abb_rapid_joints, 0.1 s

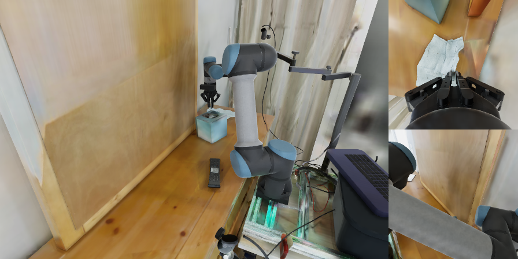R joints -234 -63 86 -111 -93 -151, 479 -452 81, -5 -1 -100, 99 12 -5, 9. Camera -2 915 704, 35 -80 -49, -92 -40 0
MoveAbsJ [-234.1,-63.1,85.6,-111.1,-92.6,-151.1], vmax, fine, tool0;
g_MoveTo 9.0;

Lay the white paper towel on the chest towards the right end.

MoveAbsJ [-234.1,-62.8,85.7,-111.2,-92.6,-151.0], vmax, fine, tool0;
g_MoveTo 0.0;
